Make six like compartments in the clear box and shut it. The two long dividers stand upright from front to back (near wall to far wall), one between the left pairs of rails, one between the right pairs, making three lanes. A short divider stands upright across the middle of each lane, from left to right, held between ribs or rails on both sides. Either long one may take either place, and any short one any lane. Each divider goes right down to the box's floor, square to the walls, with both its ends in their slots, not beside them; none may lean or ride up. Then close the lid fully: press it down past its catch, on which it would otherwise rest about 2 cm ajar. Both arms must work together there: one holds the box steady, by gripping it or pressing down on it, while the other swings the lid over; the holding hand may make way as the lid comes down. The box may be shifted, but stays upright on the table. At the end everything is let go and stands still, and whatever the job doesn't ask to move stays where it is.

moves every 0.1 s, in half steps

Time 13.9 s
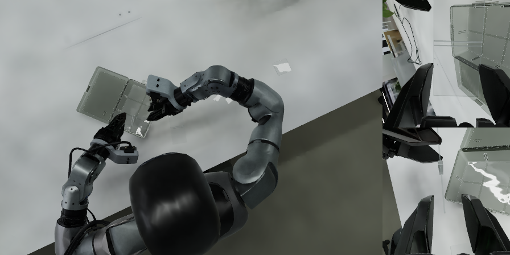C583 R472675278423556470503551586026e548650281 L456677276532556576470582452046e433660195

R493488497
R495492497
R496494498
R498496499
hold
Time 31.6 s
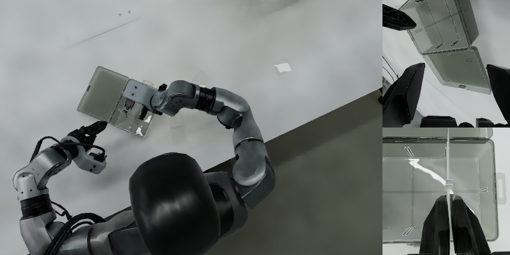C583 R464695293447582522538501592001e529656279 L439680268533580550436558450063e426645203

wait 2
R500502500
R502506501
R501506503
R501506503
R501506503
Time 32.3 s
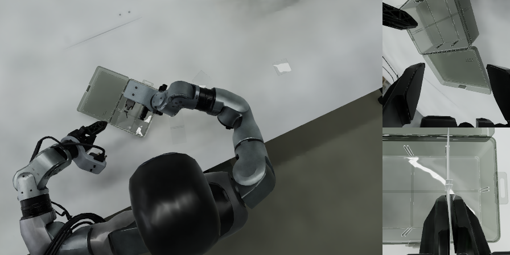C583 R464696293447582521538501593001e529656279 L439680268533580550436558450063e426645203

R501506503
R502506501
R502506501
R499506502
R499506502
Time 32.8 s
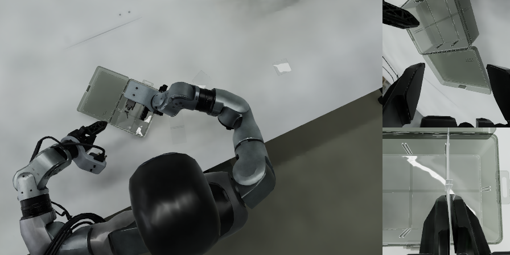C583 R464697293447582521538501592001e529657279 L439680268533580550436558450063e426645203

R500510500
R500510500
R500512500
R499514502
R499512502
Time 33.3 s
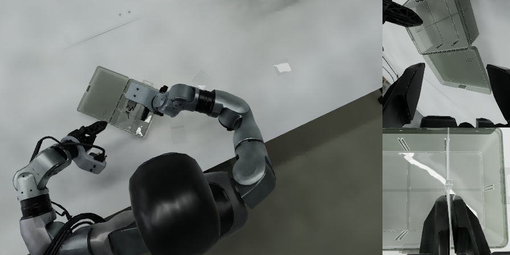C583 R464700293447582521538501592001e529657278 L439680268533580550436558450063e426645203

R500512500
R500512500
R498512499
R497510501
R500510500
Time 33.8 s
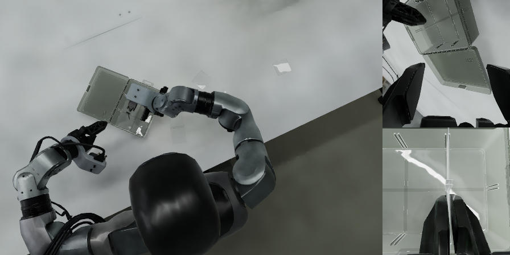C583 R464702293447582522538501592001e529658278 L439680268533580550436558450063e426645203

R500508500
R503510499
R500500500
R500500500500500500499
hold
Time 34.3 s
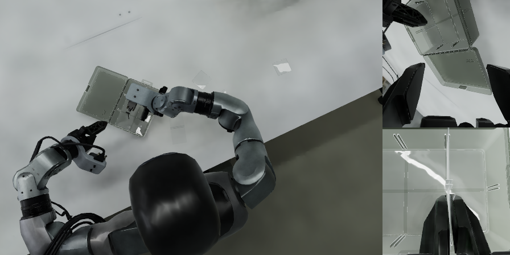C583 R464703294446581522538501592001e529658277 L439680268533580550436558450063e426645203

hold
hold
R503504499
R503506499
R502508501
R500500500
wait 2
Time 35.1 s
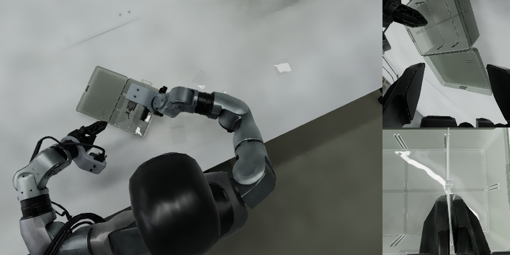C583 R463702294445581522538501592001e529658277 L439680268533580550436558450063e426645203

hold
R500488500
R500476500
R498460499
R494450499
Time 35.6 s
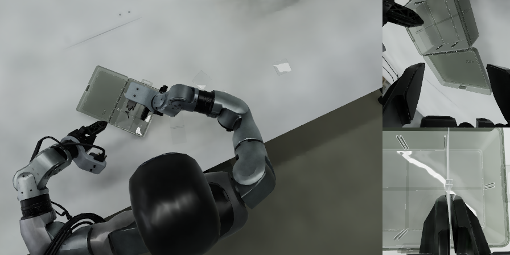C583 R464699294447582522538500592002e528657278 L439680268533580550436558450063e426645203

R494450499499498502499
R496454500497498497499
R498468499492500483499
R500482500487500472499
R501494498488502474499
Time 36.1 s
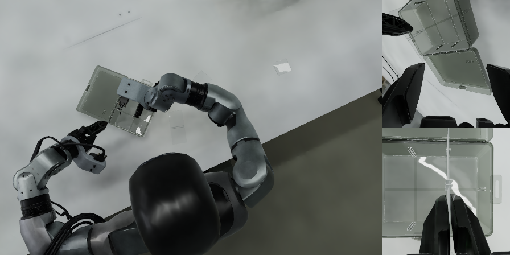C583 R463692294456588518537500593002e523651280 L439680268533580550436558450063e426645203

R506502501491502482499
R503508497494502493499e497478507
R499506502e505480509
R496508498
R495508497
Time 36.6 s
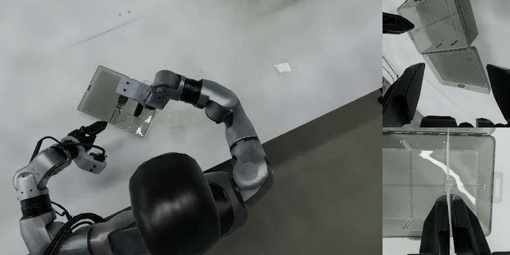C583 R464694294462591516538500592002e520648281 L439680268533580550436558450063e426645203

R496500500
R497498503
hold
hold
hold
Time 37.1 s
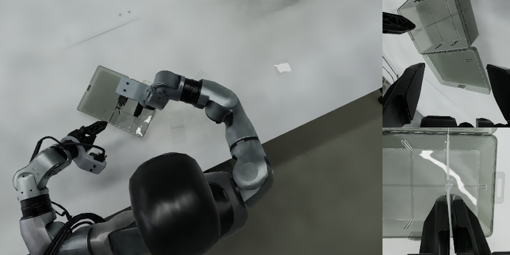C583 R464695294461591516538500592001e521648281 L439680268533580550436558450063e426645203

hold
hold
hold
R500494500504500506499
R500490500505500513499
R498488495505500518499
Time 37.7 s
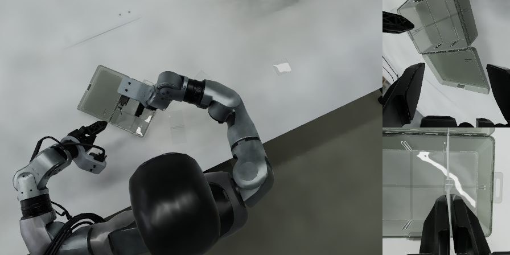C583 R465694294458589518539500592002e523649281 L439680268533580550436558450063e426645203

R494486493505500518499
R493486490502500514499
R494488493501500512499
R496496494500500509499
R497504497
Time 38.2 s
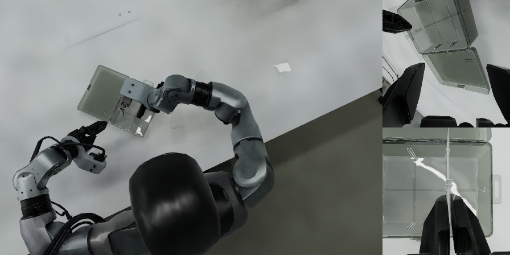C583 R464693293451585520539501592002e527651281 L439680268533580550436558450063e426645203

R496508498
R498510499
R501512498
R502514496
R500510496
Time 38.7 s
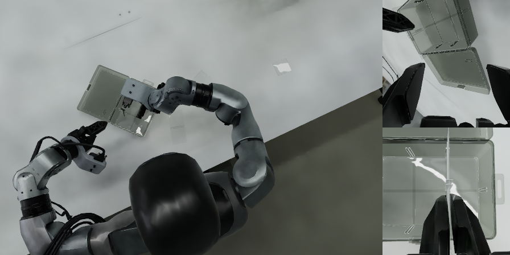C583 R464694293450584521539501592002e527652281 L439680268533580550436558450063e426645203

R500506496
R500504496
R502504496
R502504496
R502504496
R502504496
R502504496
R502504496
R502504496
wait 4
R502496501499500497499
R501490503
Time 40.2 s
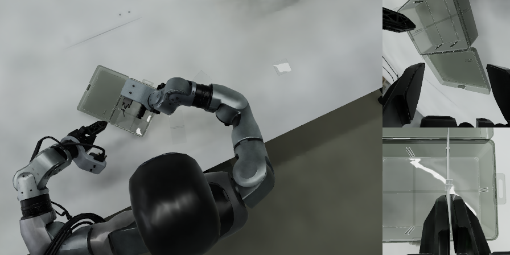C583 R464694293450584521539501592002e527653280 L439680268533580550436558450063e426645203

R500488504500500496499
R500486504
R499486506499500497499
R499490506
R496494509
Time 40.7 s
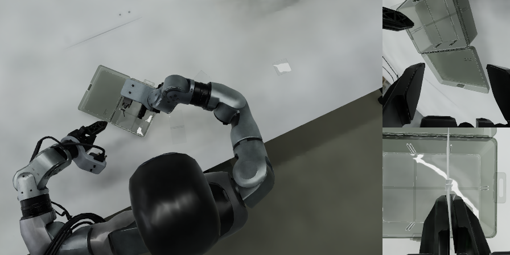C583 R465694293453586518538501593001e526651281 L439680268533580550436558450063e426645203

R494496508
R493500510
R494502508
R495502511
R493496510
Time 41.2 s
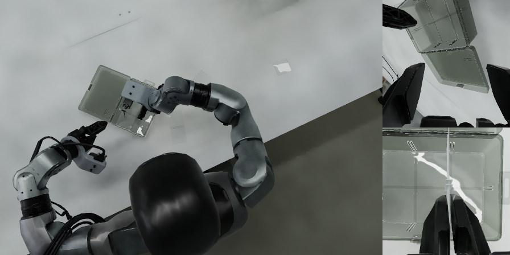C583 R465696292453587517538502593001e526652281 L439680268533580550436558450063e426645203

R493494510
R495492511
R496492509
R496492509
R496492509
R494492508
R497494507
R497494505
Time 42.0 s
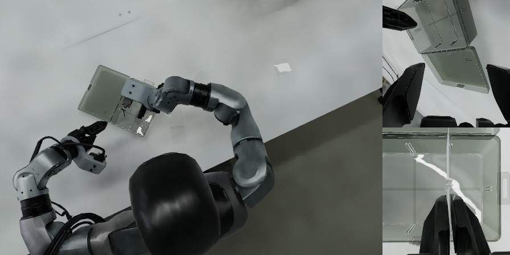C583 R464696293452586518539502592001e526652281 L439680268533580550436558450063e426645203

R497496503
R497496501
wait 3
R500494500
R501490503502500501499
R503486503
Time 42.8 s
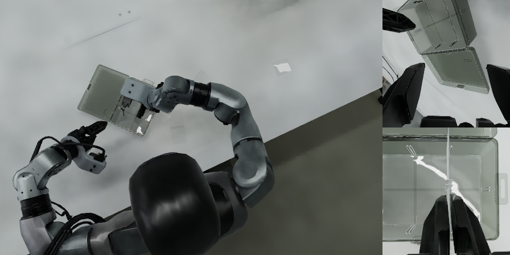C583 R464694294452585520538500592002e526651281 L439680268533580550436558450063e426645203

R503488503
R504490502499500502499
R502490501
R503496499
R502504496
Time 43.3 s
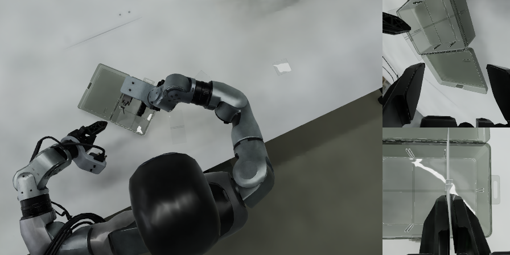C583 R465692295451585521539499592001e527651281 L439680268533580550436558450063e426645203

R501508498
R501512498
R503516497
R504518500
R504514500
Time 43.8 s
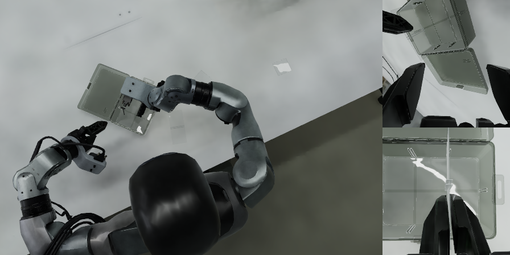C583 R464693295451584520538500592001e527651281 L439680268533580550436558450063e426645203

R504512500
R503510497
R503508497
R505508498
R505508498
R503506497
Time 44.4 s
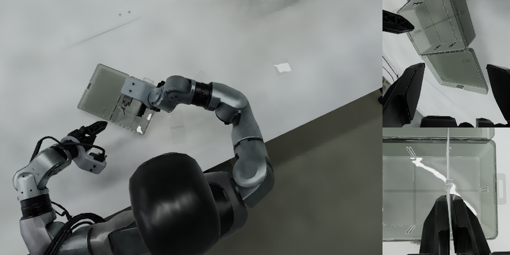C583 R464694295450584520538500592001e527651281 L439680268533580550436558450063e426645203

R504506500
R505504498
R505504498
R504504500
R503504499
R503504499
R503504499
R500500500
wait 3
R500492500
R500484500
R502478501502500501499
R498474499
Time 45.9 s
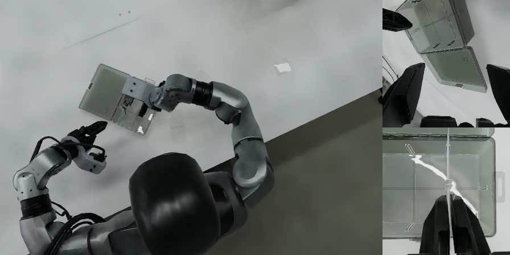C583 R466694295453586520539500592002e527651281 L439680268533580550436558450063e426645203

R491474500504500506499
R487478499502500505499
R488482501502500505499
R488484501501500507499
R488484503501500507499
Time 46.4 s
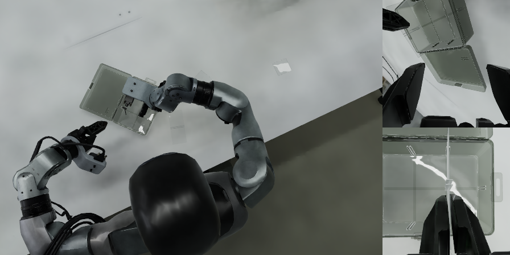C583 R466693294453586521539499592002e527651281 L439680268533580550436558450063e426645203

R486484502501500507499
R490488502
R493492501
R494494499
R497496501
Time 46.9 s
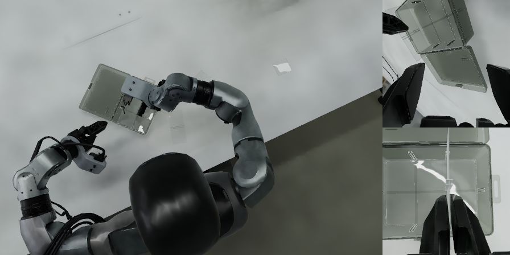C583 R465691295451585522539499592001e527651281 L439680268533580550436558450063e426645203

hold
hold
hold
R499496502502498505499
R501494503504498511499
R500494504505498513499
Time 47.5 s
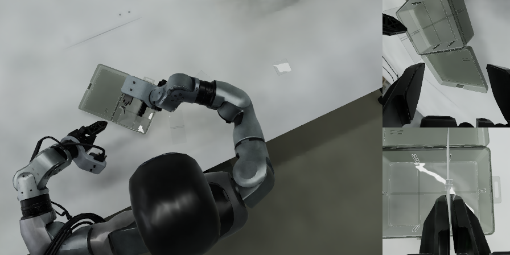C583 R465690295447582521538501592001e529651282 L439680268533580550436558450063e426645203

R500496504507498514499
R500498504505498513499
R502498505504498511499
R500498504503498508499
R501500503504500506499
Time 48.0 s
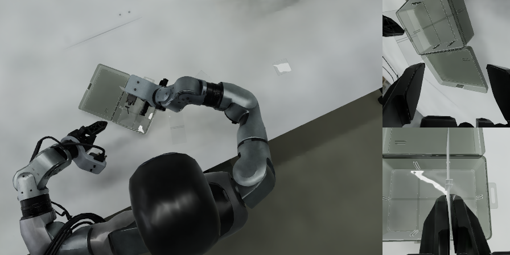C583 R464688295440576523536501593002e533652281 L439680268533580550436558450063e426645203

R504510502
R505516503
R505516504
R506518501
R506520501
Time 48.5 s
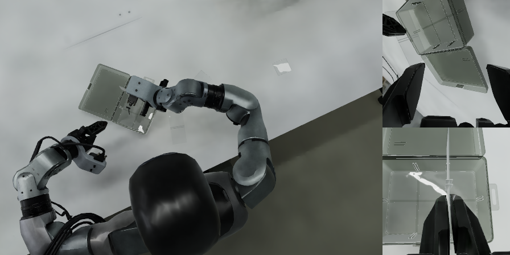C583 R464690296438575523537501593002e534653281 L439680268533580550436558450063e426645203

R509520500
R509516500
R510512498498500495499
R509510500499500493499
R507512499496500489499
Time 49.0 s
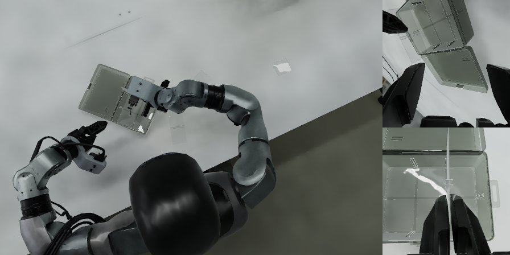C583 R465691296439576524537500593002e534654281 L439680268533580550436558450063e426645203

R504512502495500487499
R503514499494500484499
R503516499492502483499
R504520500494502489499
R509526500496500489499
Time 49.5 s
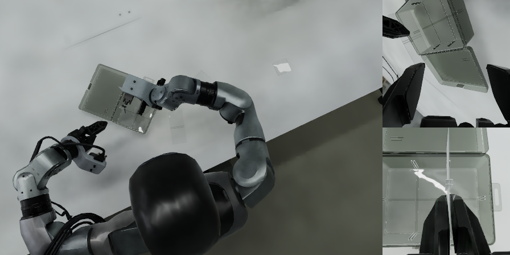C583 R463691296443580521537501593002e530651281 L439680268533580550436558450063e426645203

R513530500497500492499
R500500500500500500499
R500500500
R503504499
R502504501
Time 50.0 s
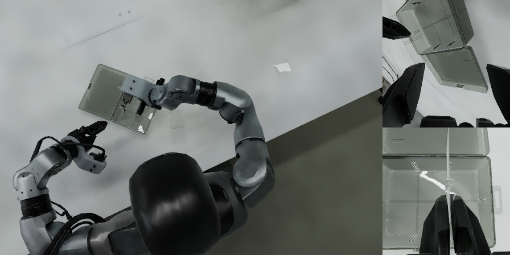C583 R462691296443579521536502593002e529651281 L439680268533580550436558450063e426645203

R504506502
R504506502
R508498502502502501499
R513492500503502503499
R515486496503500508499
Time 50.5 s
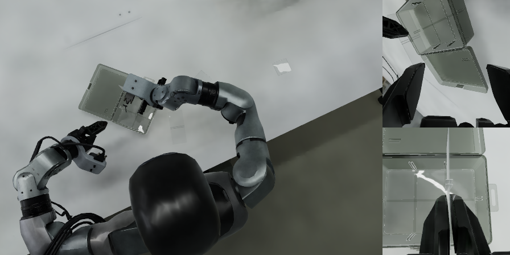C583 R464690297442578523537501593001e531652281 L439680268533580550436558450063e426645203

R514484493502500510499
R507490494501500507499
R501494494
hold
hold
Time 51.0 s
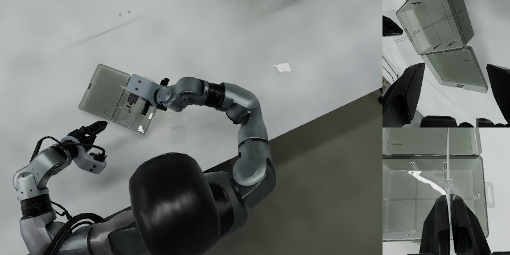C583 R465688296439576524537501593002e534653281 L439680268533580550436558450063e426645203

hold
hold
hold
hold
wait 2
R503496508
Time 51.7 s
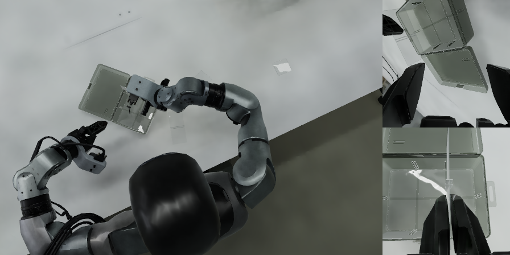C583 R465688296439576523537501593001e534652281 L439680268533580550436558450063e426645203

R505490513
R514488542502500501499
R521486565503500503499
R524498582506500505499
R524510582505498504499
